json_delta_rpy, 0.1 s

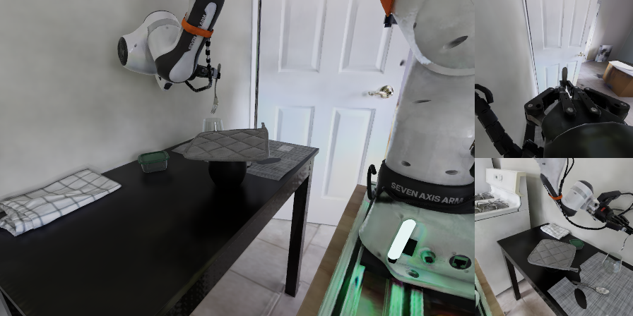R 639 -307 268, -10 -97 -22, -99 11 0, 11. Camera 43 452 334, 51 -77 -37, -83 -55 0

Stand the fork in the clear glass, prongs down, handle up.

{"arm": {"position": {"x": -0.6, "y": 0.2, "z": -12.1}, "grip": 0.00}}
